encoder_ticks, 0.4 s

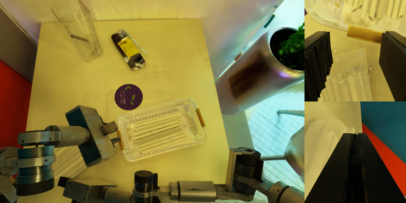R joints 134 -112 -145 -68 11 27 -70, 162 233 65, 24 88 -41, 11 40 91, 0. L joints 39 102 -46 -106 -34 110 -23, 292 56 153, 15 -27 -95, -92 -39 -3, 40. Camera 190 -35 750, 32 -8 -94, -9 -99 5
3575,779,393,1275,2170,2357,1246,0,2490,3207,1521,846,1665,3305,1782,40

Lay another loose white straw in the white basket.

3579,778,396,1273,2177,2376,1245,0,2590,3251,1444,777,1779,3423,1757,40
